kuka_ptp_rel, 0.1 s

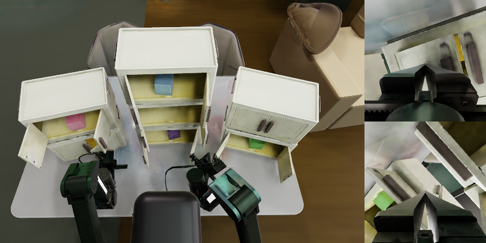R joints 36 120 35 63 53 62, 402 -144 122, 91 -33 -26, 42 60 69, 0. L joints 7 135 34 87 -6 18, 447 314 67, 95 19 -26, -11 95 30, 0. Camera 5 -5 1063, 52 -3 -85, -5 -100 1

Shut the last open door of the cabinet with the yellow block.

L: PTP_REL {A1 1.06, A2 0.41, A3 2.10, A4 -0.95, A5 0.91, A6 0.03}
